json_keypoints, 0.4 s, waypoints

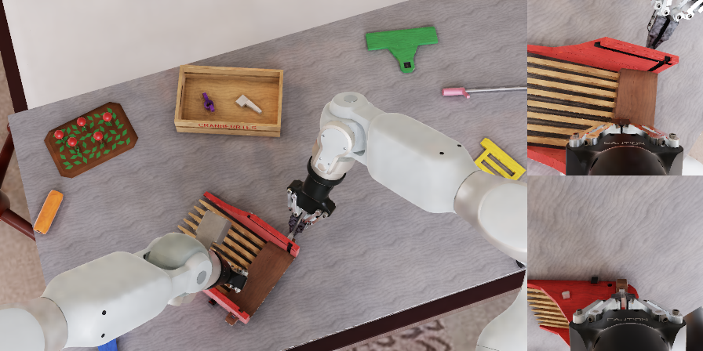R 478 -124 142, -31 37 -87, -76 -65 0, 7. L 423 -12 121, 3 -35 -94, -66 -71 24, 0. Camera 164 15 1458, 32 -8 -95, -25 -97 0
{"right": {"points": [515.6, -168.7, 247.2, 488.2, -114.9, 142.5, 467.4, -132.6, 142.4]}, "left": {"points": [419.7, 29.3, 233.1, 416.5, -19.4, 123.0, 429.8, -5.2, 118.1]}}

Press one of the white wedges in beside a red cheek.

{"right": {"points": [513.7, -168.7, 240.9, 491.7, -110.0, 136.6, 461.1, -136.0, 136.2]}, "left": {"points": [416.8, 29.6, 227.4, 412.6, -18.4, 117.1, 425.8, -4.2, 112.2]}}
